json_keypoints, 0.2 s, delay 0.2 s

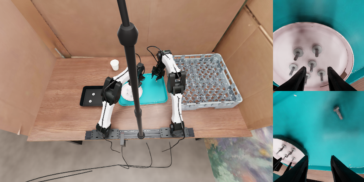R 424 -135 99, -14 30 -94, -31 -92 -25, 33. L 355 27 67, -1 0 -100, -68 -74 1, 31. Camera -187 10 989, 49 0 -87, -2 -100 -2
{"right": {"points": [441.6, -171.3, 212.5, 432.7, -110.7, 106.0, 416.1, -159.3, 92.9]}, "left": {"points": [356.6, 27.2, 187.5, 337.6, 8.5, 67.7, 372.2, 46.0, 67.2]}}

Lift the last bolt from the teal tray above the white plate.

{"right": {"points": [457.5, -166.2, 207.4, 449.7, -121.0, 93.3, 445.3, -173.9, 85.3]}, "left": {"points": [355.2, 96.3, 214.7, 338.8, 75.6, 94.8, 376.3, 111.4, 94.7]}}
